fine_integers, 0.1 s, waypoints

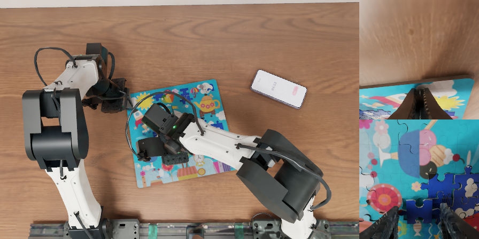R 227 76 27, 2 20 -98, 98 17 6, 41. L 374 202 20, -5 -37 -93, 100 -7 -2, 0. Camera 27 30 890, 33 1 -95, 0 -100 -2
22652,7562,2672,-19360,-23158,-2597,4083,37359,20210,1977,20952,19558,-4246,0

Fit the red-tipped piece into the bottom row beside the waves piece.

22384,7064,2291,-19471,-23133,-2387,3758,36758,20611,777,21221,19802,-4184,0
